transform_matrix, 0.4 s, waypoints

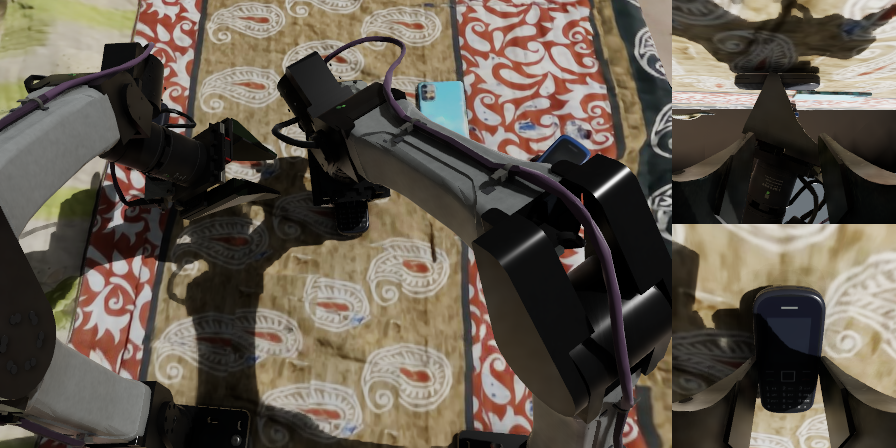R 335 25 21, 32 4 -94, 18 -98 2, 48. L 327 136 85, 10 -58 -81, 98 18 0, 52. Camera 57 -2 646, 35 6 -94, 8 -100 -4
right matrix: 0.929 0.176 0.325 0.335 0.172 -0.984 0.043 0.025 0.327 0.016 -0.945 0.021; gripper: 0.048
left matrix: -0.145 0.984 0.104 0.327 0.795 0.179 -0.579 0.136 -0.589 -0.001 -0.808 0.085; gripper: 0.052

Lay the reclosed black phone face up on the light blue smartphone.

right matrix: 0.929 0.170 0.329 0.339 0.165 -0.985 0.043 0.021 0.332 0.014 -0.943 0.057; gripper: 0.037
left matrix: -0.145 0.984 0.104 0.327 0.795 0.178 -0.579 0.135 -0.589 -0.001 -0.808 0.085
